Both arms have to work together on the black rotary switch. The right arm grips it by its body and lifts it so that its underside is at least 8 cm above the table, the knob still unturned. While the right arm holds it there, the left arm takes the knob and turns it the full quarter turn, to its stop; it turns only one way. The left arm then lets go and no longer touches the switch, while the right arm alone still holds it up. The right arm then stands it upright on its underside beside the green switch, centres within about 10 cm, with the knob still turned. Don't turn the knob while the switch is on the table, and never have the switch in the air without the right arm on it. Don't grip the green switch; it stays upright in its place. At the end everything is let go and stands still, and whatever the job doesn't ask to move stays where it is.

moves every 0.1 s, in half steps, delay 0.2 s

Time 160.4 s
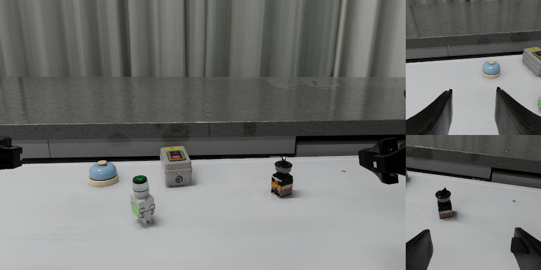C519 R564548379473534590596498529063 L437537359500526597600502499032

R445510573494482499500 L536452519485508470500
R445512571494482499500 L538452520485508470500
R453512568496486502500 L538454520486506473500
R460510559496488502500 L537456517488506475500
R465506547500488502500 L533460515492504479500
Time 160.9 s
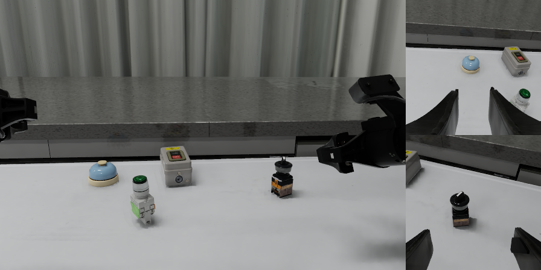C519 R553553392464544582591499541063 L443531362510538592599486496026

R477498536502492502500 L525466512496502484500
R483496531502494504500 L521468510495502486500
R487494529 L517468510497502490500
R487492527504496504500 L515468509497502492500
R490490523 L515468507499502492500
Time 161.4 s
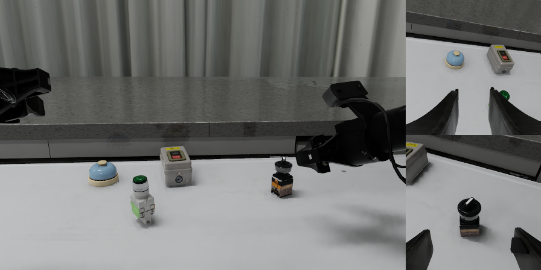C519 R547558400458548577588500548063 L448528364516544588597474495026

R490488523504498502500 L513470507499502494500
R490488521 L513470507499502494500
R490488521504498502500 L513470507501502494500
R492488517 L513470507501502494500
R495484514 L510474505
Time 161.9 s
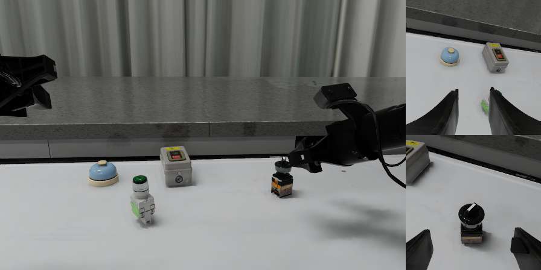C519 R545560403456549576587501550063 L450527365518547587596471496026

R495482510506498505500 L508474505
R497480508506500505500 L506476503
R499480508506500505500 L506476503
R501480508506502503500 L506476503
R501480508506502503500 L506476505
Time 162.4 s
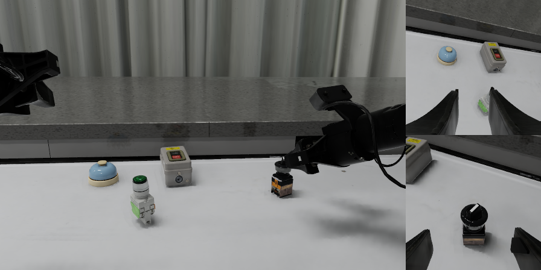C519 R544560404455550574586501551063 L450526366519548586595469496026

R501482506506502503500 L504480502
R502484504 L502488502
R502488504 L502494500
R502492502
hold
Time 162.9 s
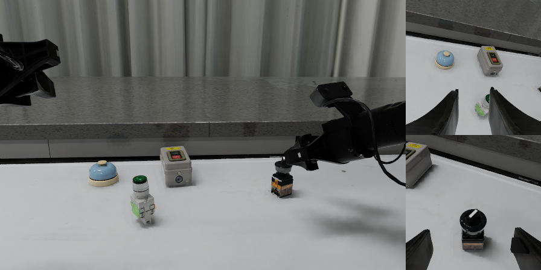C519 R544559405455548575586501551063 L451523366520546587595469495026

hold
hold
hold
hold
R491516509500500502500
R484530517500498504500
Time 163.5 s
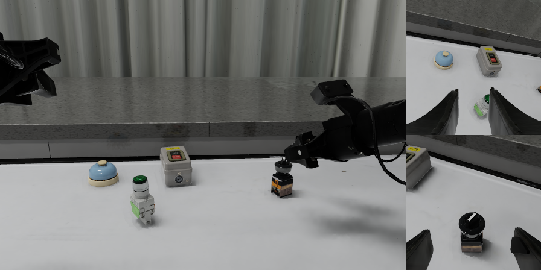C519 R544558405455547576586501551063 L451523366520546587595468495026

R477554526502498504500
R473566530
R480550524504500502500
R482544520
R484540517
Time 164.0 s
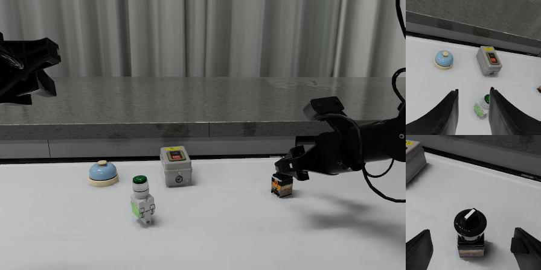C519 R542566410455546576587503550063 L451523366520546587595468495026

R485540515504498498500
R485532511
R487520507
R488516503
R488516501
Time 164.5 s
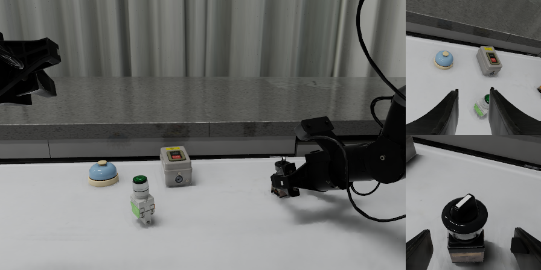C519 R541575414456545578588502548063 L451523366520546587595468495026

R488516501
R488514501
R488514501
R488514501
R488508499
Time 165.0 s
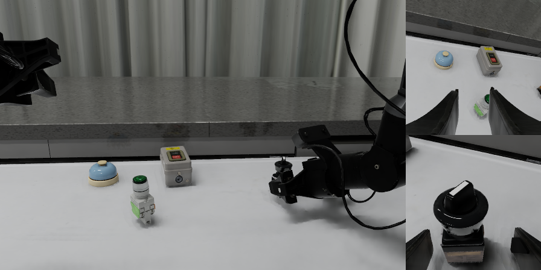C519 R540579415456545578588502548063 L451523366520546587595468495026

R488502497
R488498495
R488496495
R488496495
R492496495
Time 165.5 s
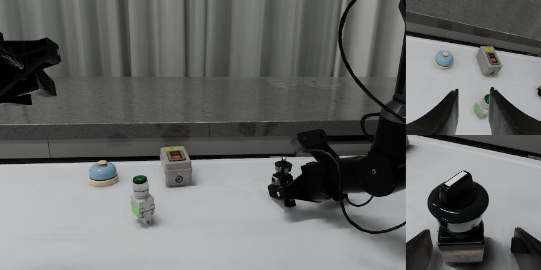C519 R540580415456545578588502548063 L451523366520546587595468495026

R494498497
R496498498
R496498498
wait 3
R500498500500502500460
R500498500500502500460
R502498500500502500460
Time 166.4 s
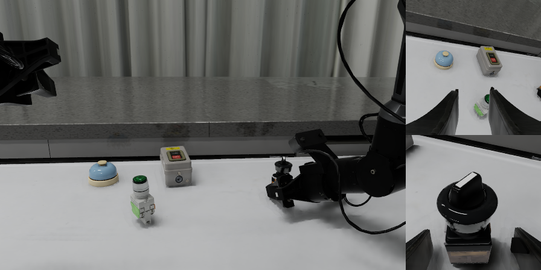C519 R539580415455545578587502549055 L451523366520546587595468495026

R504500500500502500470
R504500500500502500470
R502500500500502500470
R496480500500498500490 L511490509495500493500
R490460501 L524478518487502487500
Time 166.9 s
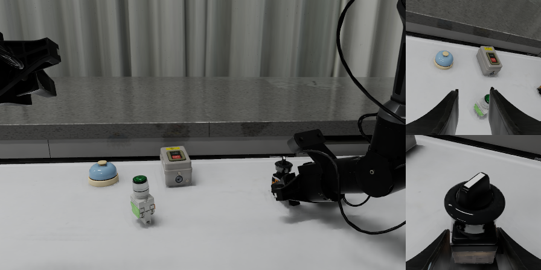C519 R538580415455544577587501550032 L451523366520546587595468495026

R472444493502488496490 L538470526482502482500
R457438486505478492490 L546470528478502480500
R449438483507474491490 L548472527476502478500
R442444476509470487490 L552474529472502479500
R436452472512466483490 L561474532468502479500
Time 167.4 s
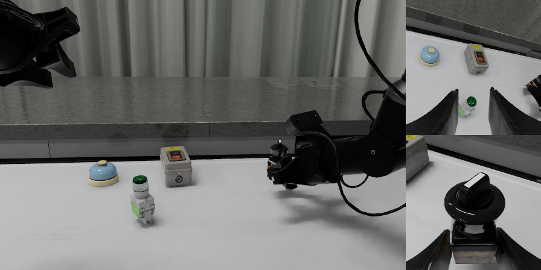C519 R534570414451543576583498555032 L457518371526552581591459497026

R450466477509474485490 L552482523474502481500
R450472475511472485490 L556488521472500481500
R446472473514470483490 L564492522468500481500
R458478480511476487490 L557490515473500483500
R454478476513474485490 L559494514471500485500
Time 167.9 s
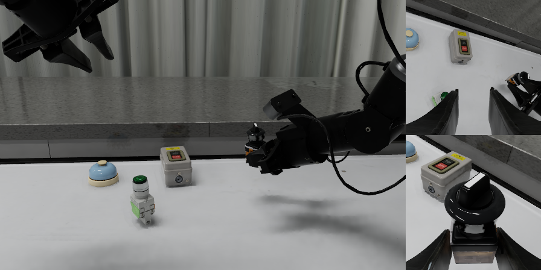C519 R523561408439542568569486571032 L468514379532564569587451505026

R452478471515472485490 L567500512467500485500
R460482478515478487490 L560500508471500487500
R458482474515476487490 L562506502471500487500
R454482472517474486490 L568512500467500489500
R460484476515478487490 L561508496471500491500
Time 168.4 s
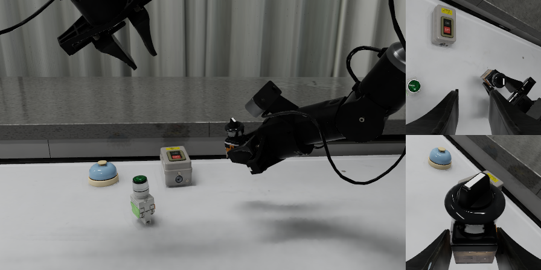C519 R514556402430541559552472581032 L481515386537574556583446517026

R468488481513482489490 L555516489471500493500
R475492488511486491490 L548518482472500495500
R481492490509488493490 L542516478474502496500
R485494493507492495490 L534510475478502496500
R490496497504496496490 L521498474484502497500
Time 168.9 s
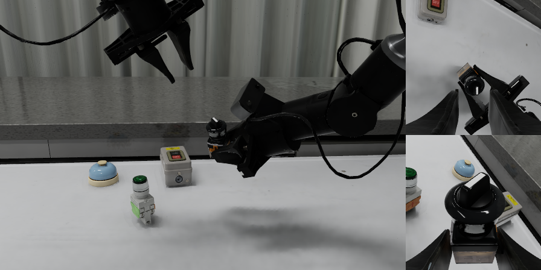C519 R506553397424540552537461584032 L494522390538583541581448528026

R494498501 L513496471488502497500
R497500506 L507496469490502499500
R499500508 L505496466490502499500
R499500508 L503494466490502499500
R499500508 L501494466490502499500
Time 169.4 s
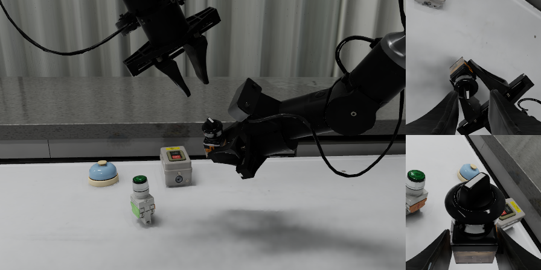C519 R505553395423540550533458585032 L499527391538586534581452533026

R499500506 L501494466490504499500
R500502504 L501494468490504499500
L499488468492504499500
L497482468494502497500
L495478467
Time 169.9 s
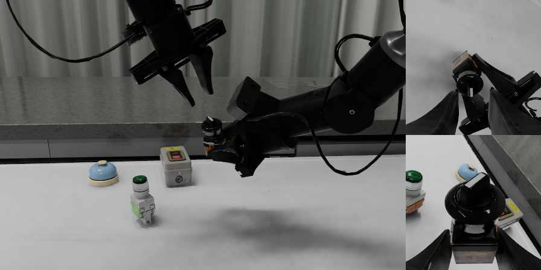C519 R505552396424540550533458584032 L500531390536588530582455535026

L495476469
L495476469
L495476469
L494478473
L496484482
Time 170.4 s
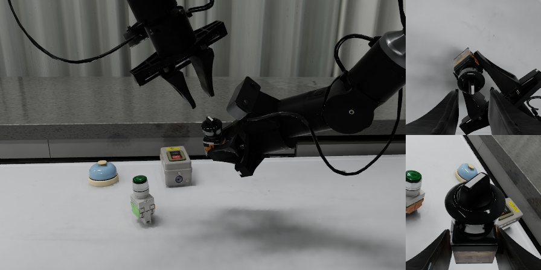C519 R505553396424540551534458584032 L500530389536589529582455535026

L497494490
L499502494
L498504498
hold
hold
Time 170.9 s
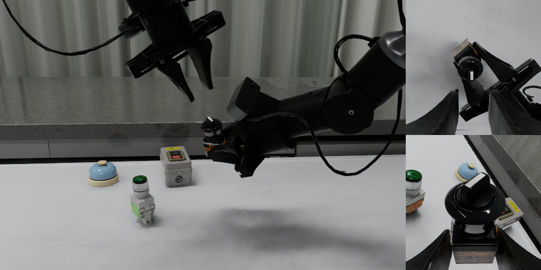C519 R505553396424541551534458584032 L500528386538588528582454535026

hold
L502506504
L503512506502502500500
L505516509
L507516513
L509516515
L511520515504504500500
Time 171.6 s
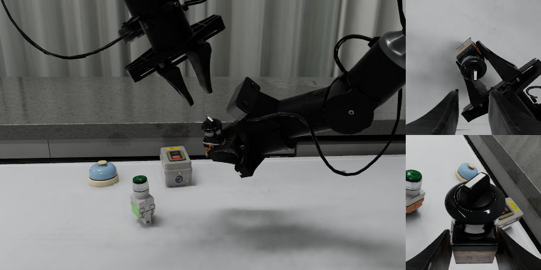C519 R505553396424541551534458584032 L500529386537589527582455535026

L511522515
L511522515
L511520513
L511520513
L511520513504502500500
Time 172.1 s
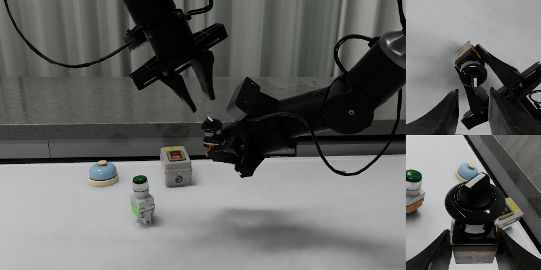C519 R505553396424541551534458584032 L501532387538588528582454534026

L511520513
L511520513
L511520515
L511520515
L509520513
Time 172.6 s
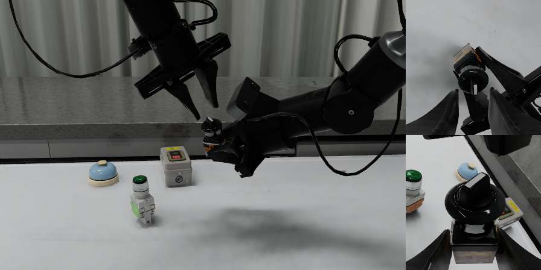C519 R505553396424541551534458584032 L502535389538588528582454534026

L509520511
L511518511
L511516511504504500500
L507510511
L505506509
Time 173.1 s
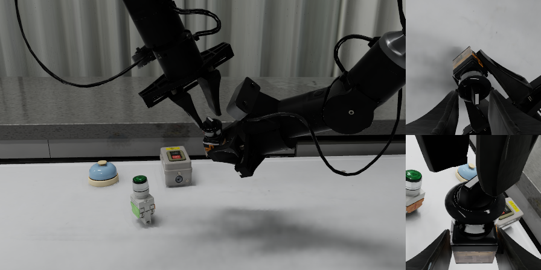C519 R505553396424541551534458584032 L503539390537588528582455534026

L503504506
L503504506
L503504506
L503502508
L503502506
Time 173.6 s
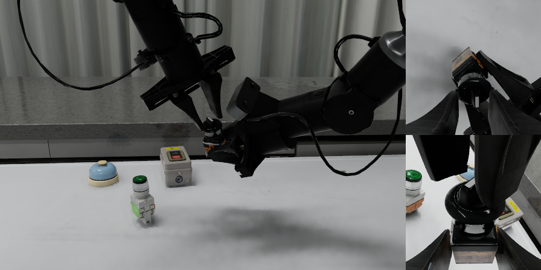C519 R505553396424541551534458584032 L504540390538588528583455533026

L502500504
hold
hold
hold
L502498500500500500474
L500498500500500500474
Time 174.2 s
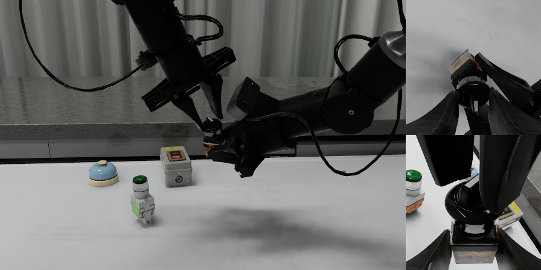C519 R505553396424541551534458584032 L504540391538588528583454532026

L500498500500500500488
L500498500500500500493
L500498500500500500493
L500498500500500500493
L502498500509518507494
L500498500519538514494
L500498500532568523494
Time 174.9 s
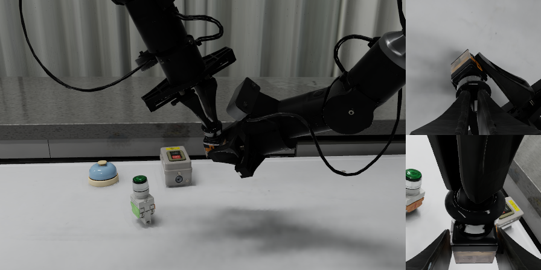C519 R505553396424541551534458584032 L504540391538588528583454531007

L502498502541590530494
L500498502547600535494
R498496500496502504490 L500496502549604537493
R498496500 L500496502549604537493
L500496500549606537493
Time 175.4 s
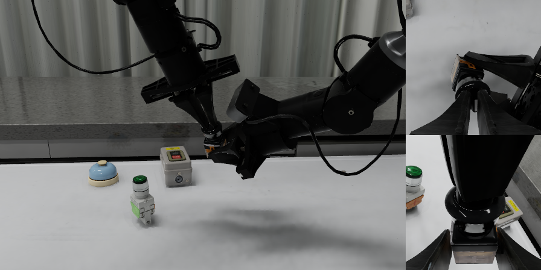C519 R505553396424541551532456584032 L504540391538588528592468477007

L500496500545596532493
L500496500539584530493
L500498500530564523493
L500498502523546516494
L500500502519536512494
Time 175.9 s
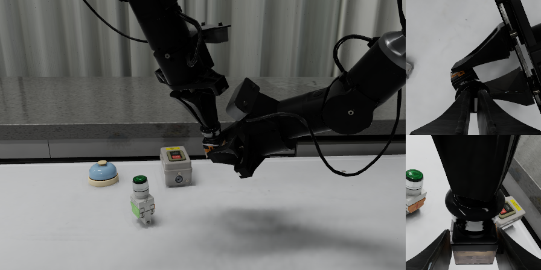C519 R505553396424541550534459585032 L504540390538588527558500419006

L500500502517530512494
L500500502515526509494
L500500500515528511494
L500500500500500500494
L500500500500500500494
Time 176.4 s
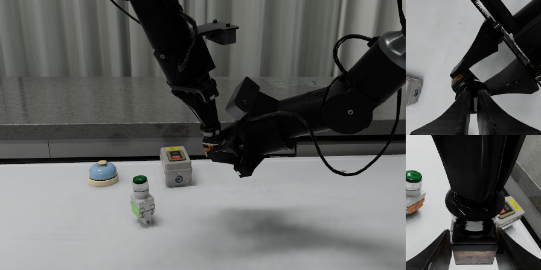C519 R505553396424541551535460585032 L504540391538588528541511410006

hold
hold
L500500500500500500521
L500500500500500500521
L500500500500500500514
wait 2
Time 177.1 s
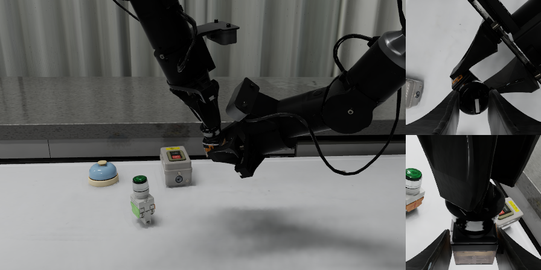C519 R505553396424541551533457584032 L504540391539588528540512409025

hold
hold
L496490498
L492480495
L483454490502500498500
L473428487506498497500
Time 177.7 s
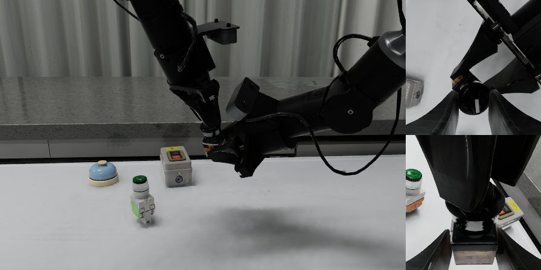C519 R505553396424541550533458584032 L505539391539588528540512409025

L471408491511498495500
L468402499515496491500
L473416506515494493500
L477430508513494493500
L483458506508496497500
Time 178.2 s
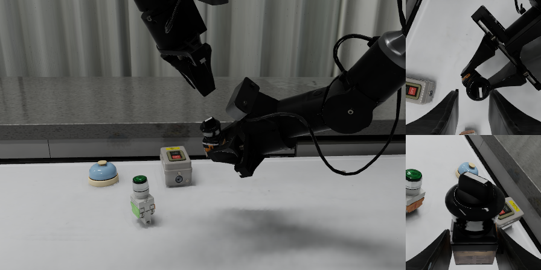C519 R505553396424541550533458584032 L502525389542584533540515410025

L487480505504496498500
L490492503
L492494503
L492494503
L492494503
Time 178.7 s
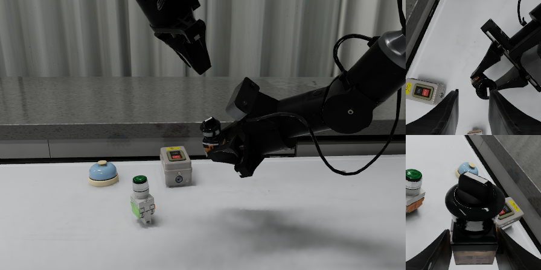C519 R505553396424541550533458584032 L500519390544582537542518411025

L492496503
L494496503
hold
hold
hold
hold
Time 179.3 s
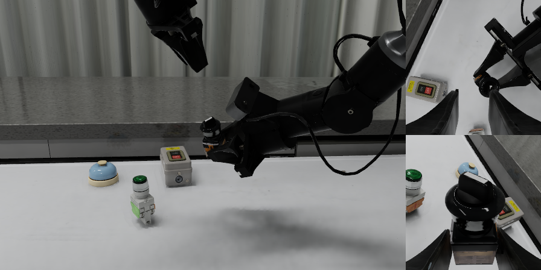C519 R505553396424541550533458584032 L499518390543582538543518411025

R490506499491498505490
R478512498483498508490
R462528494471498513490
R452542494462496517490
R449558491458496516490
R449568487456494516490
R463550490471496511490
